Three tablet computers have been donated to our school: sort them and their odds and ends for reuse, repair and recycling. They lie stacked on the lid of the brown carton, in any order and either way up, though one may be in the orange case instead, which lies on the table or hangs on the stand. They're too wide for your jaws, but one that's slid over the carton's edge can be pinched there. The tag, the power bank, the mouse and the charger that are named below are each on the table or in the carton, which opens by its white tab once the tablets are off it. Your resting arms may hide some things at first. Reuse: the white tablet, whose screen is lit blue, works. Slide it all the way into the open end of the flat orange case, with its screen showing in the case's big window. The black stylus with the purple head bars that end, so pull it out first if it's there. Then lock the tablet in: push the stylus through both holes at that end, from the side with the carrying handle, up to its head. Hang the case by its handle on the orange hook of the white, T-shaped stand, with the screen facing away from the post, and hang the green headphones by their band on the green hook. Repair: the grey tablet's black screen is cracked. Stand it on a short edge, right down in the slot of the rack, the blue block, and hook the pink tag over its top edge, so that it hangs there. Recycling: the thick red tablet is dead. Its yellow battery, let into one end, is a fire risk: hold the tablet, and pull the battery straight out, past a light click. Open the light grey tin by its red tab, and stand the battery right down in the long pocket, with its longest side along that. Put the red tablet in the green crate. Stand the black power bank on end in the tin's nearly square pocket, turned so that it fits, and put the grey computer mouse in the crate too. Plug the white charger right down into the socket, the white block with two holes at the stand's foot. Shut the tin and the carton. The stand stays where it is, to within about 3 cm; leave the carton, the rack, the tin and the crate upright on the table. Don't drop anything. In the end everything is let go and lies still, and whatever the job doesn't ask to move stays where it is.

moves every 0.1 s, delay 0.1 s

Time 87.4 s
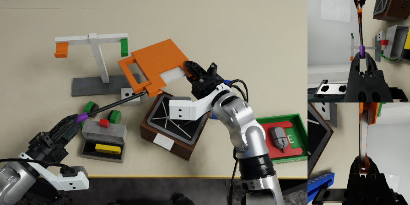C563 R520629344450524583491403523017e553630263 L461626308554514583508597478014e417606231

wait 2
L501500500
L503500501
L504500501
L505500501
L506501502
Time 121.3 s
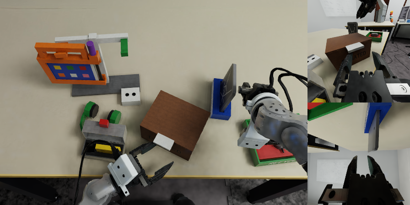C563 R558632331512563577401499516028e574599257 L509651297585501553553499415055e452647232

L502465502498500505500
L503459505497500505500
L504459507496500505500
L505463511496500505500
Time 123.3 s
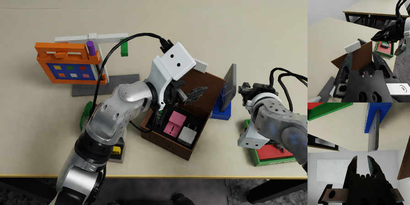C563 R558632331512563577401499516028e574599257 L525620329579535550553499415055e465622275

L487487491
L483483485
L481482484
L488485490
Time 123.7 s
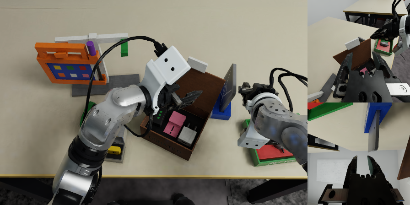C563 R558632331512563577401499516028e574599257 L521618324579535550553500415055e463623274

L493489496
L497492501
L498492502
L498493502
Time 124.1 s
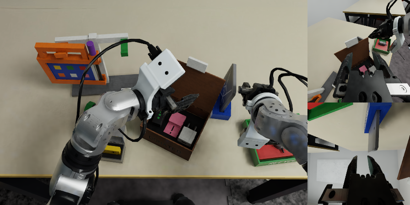C563 R558632331512563577401499516028e574599257 L520617323580535549553500415055e462624274

L498493502
L499494501
L499495501
L500497501
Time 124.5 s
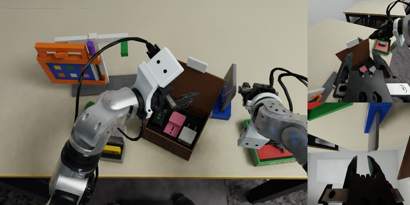C563 R558632331512563577401499516028e574599257 L519616323580534550553500415055e462623274

hold
hold
hold
hold
R498487498501505507537 L486500493
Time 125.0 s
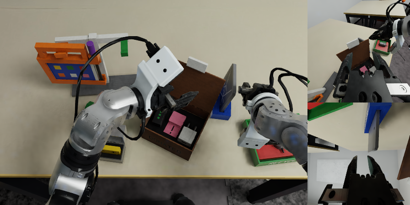C563 R558632331512563577401499516028e574598257 L519615323580534550553500415055e460624274

R497475497501511514537 L472501486
R495458494503519525524 L452500475
R492448493503523532506 L443499468
R483451490501525537500 L436498465
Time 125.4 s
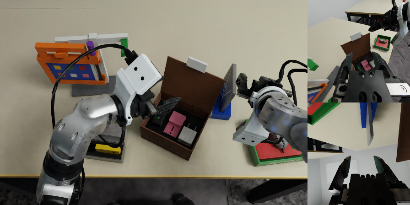C563 R558621330512564576409477533064e574596257 L504616317578534552555500416055e451626269

R473459489498525538500 L437497464
R458478487492524539500 L446497469
R447491485487522539500 L456497474
R439502483483521539500 L471496482e472496474
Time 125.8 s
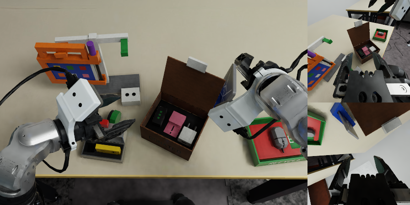C563 R544610326502572569439446558064e570595262 L485616306579534551554500416055e436628259

R436506482482521538500 L480497488e478494479
R436512483481522536500 L491498493
R439518484479522535500 L496500498
R449534489475525529500 L497501501
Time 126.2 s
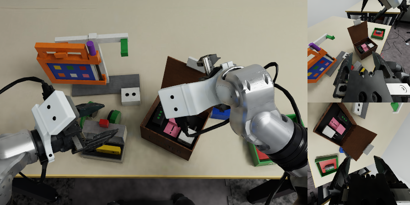C563 R521612320481582554480443580064e559598273 L480614302580532550552501415055e431627254

R457547493472527525500 L497503502
R473560501470529515500 L497503502
R484569507468529509500e465518511 L497503501
R494564509472524504500e470513507 L498503501e495496496
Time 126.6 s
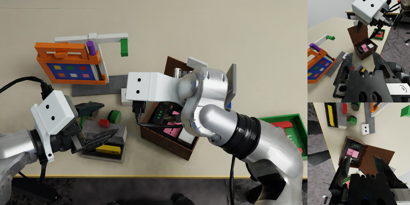C563 R507631319474592529518475595064e546602279 L480615303580532550553500415055e430626253

R497556506475520503500 L498502500e494496496
R499537505484513501500
R499526503489508500500
R501511503496503499500
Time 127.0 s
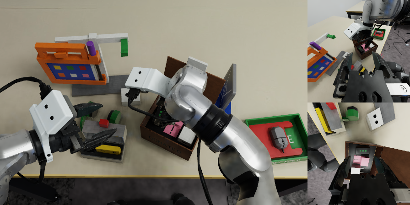C563 R507647320475596510538500592064e538606280 L479615303580533550553500415055e429626252

R499504501
hold
hold
hold
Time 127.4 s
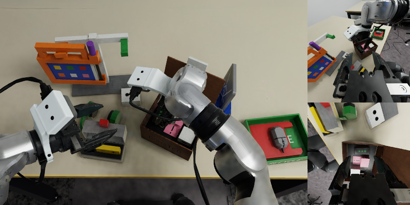C563 R507648320475596510539501592064e537606280 L480615303580533550553500415055e429626252

hold
hold
hold
hold
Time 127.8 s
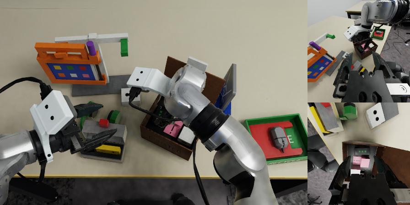C563 R507648320476596510538500592064e537606280 L480615303580533550553500415055e429626252

hold
hold
hold
R498504502
R497509503
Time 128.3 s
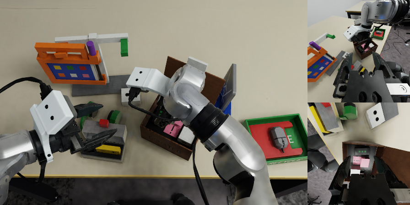C563 R506648320476596510537500593064e536607280 L480615303580533550553500415055e429626252

R497512503
R499512502
R499512501
R499511501
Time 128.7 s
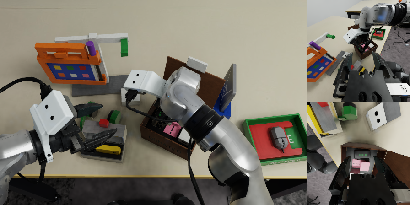C563 R505652321476597510537499593064e534608280 L480615303580533550553500415055e429626252

R499509501
R500509501
R500509500
R500509500
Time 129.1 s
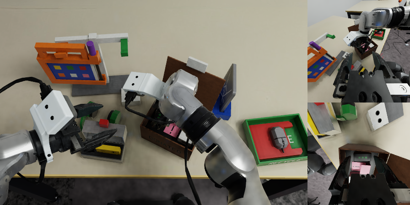C563 R504654321476596510537499593064e533609280 L480615303580533550553500415055e429626252

R500506500
R501504500
R501502499499501500460
R501502499499501500460
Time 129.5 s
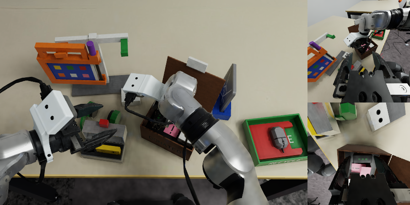C563 R504655322476596510537499593052e533610280 L480615303580533550553500415055e429626252

R501502499499501500460
R501502499499501500460
R501502499499501500460
R501502499499501500460
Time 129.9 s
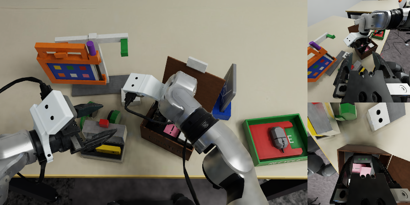C563 R504655322476596510538500593049e532610280 L480615303580533550553500415055e429626252

R501502499
R501502499
R501502499
R501502499
R501502499
R501502499
R501502499
R501502499
R501489499 L500502500494501493488
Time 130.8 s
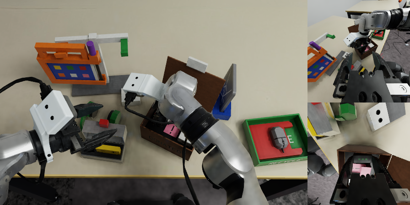C563 R504655322475596510538500593049e532609280 L480615303580533550553500415055e429626252

R501477499 L499505500488503485488
R500466500 L498508499481506474493
R498461501 L497508499477507468500
R495468497507497507490 L496508498475508464500
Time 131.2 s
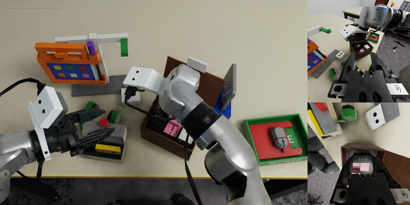C563 R504646322476596510539500592049e536608280 L479619303590518539543464417044e432631250

R492475492513494514490 L496508498475509464500
R484473486522490525490 L496508498474509464500
R476464484529487532490 L497508498474509463500
R475456483534487536490 L497509496473509463500
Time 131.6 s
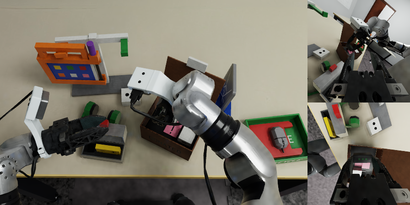C563 R502643317454586522533494594049e544614276 L477623303594491532518432429044e436635248

R476451484536487537490e523544466 L497510496473509463500
R479449485537488537490e515542462 L498508496477509468500
R479450483536487537490 L499506497481508472500
R479451482536487537490 L499503497487506481500
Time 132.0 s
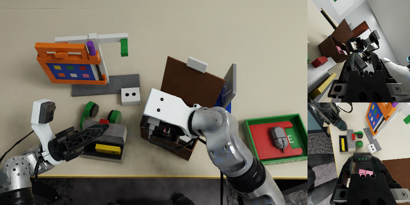C563 R495632310421548538529474592049e551630263 L476627302588464531483414451044e439638248

R481452481537487536490 L501500497492505487500
R478464488531486531490 L502498497497503493500
R475477495525485525490 L503497497499503495500
R478490501516488517490 L503495497501502497500
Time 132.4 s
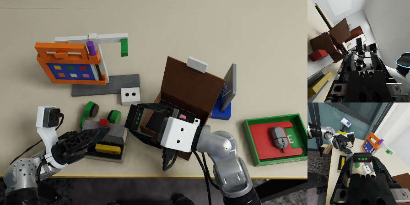C563 R488621307406502534530456584049e547639253 L475628302585458533473413458044e441639248

R481496499511490511490 L503496498501502498500
R489497497506493506490 L503495498
R494496496503495503490 L503496498
R496495495502497502490 L502496498
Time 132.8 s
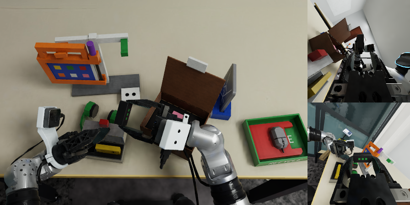C563 R484622308404492528528452583049e543640254 L475628302584457532472413459044e441639248

R497494495502498502490 L502497498
R497494495502498502490 L501497499
R497494495502498502490 L501498499
R498495496
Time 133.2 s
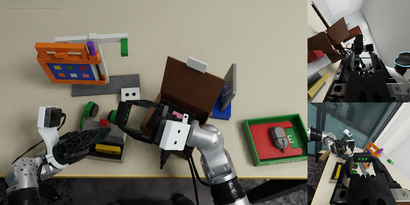C563 R484622308404491527528451583049e543640254 L476627301584456531470414458044e441639248

R498496497
R499497498
hold
hold
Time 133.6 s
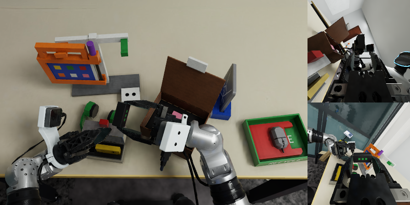C563 R484620307404489526527450582049e543640254 L476627301585456530471414458044e441639248

hold
hold
L505497502499499500500
L511493504499498501500
L513491504
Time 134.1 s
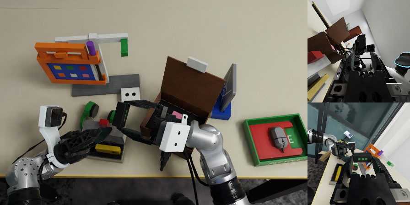C563 R484620307404490526527450582049e543640254 L478626302584457532471414459044e442640248

L511492504
L510494504
L507495502
L506496502e498499500
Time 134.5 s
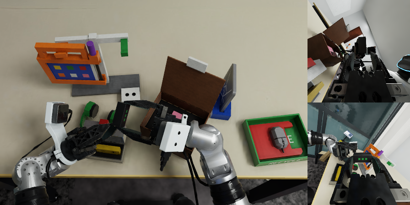C563 R484620307404490526527450582049e543640254 L481624303584457533472413459044e445641249

L506496502e497498500
L508496502
L509497503
L507496502
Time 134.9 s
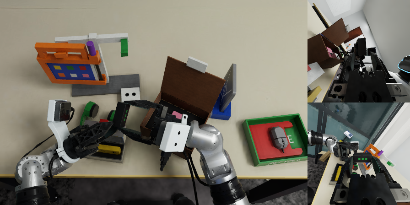C563 R484620307404490526527450582049e543640254 L483623304584457533472413459044e445641249

L505497501
L503498500
L502499500500500499460
L502498500500500499460
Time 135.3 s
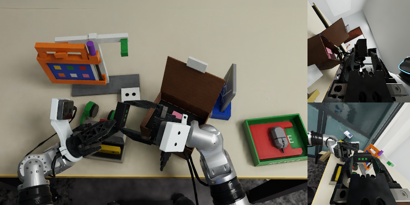C563 R484620307404490526527450582049e543640254 L484623305584457533472413459031e446641250

L501498500501500500469
L501500500500500500477
L501500500500500500477
L501500500500500500477
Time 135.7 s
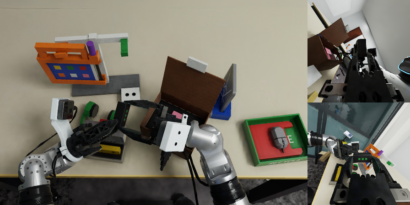C563 R484620307404489526528451582049e543640254 L484622305584457533472414458024e446641250

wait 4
R501501501500500500516
R502501501500500501516
R502501501499500501514
R502500502
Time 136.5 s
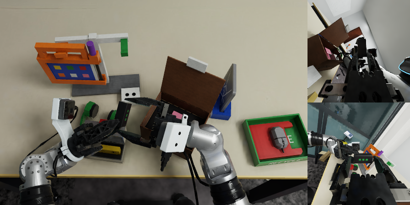C563 R484621307404489525527450582064e543640254 L485622305584457533472413459024e446641250

R514501499
R526502495
R534501492
R536499491
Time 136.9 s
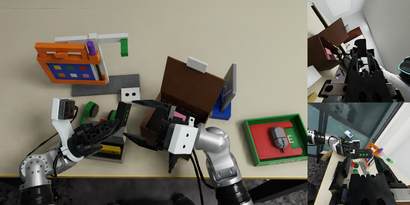C563 R490622305404490526527452583064e546640252 L485622305584457533472414458024e445641250

R527502498496504494484 L495499499507500507490e486493501
R519506505490507487484 L491499498514499514490e479488502
R515514511482511476490 L487499497524497525490
R517520515477514470500 L486498496530497530490
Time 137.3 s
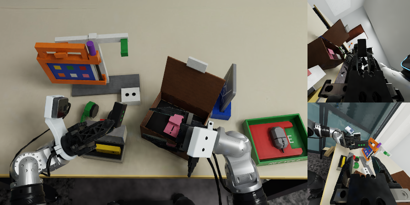C563 R498625306406512532524457587049e554636253 L481622303591468527488419443024e439636250

R518525516474516466500 L482497496535496533490
R519527516472518465500 L482497497535496533490
R522529516471519465500 L481498497536496534490
R524530514471519464500 L480497498536495534490
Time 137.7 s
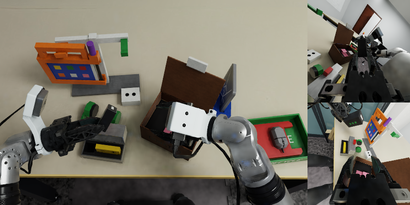C563 R502631310423553535523471593049e557626262 L475621302597493523515443419024e431630249

R526532514471520464500 L479496499537495534490
R529532515471521464500 L477495500536495534490
R530531515471522463500 L476494501537495534490
R530529515472521463500 L475494501537495534490
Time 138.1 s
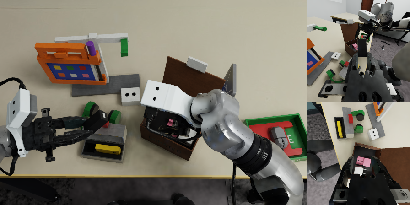C563 R507640314459588523530489595049e550610275 L469620300593523528531489405024e425624245

R528525513476519468500 L477496501537498534490
R528521513481517473500 L478497502538501535490
R522513511488513481500 L482501504536506535490
R518505510493510487500 L485505505534509536490e493485494
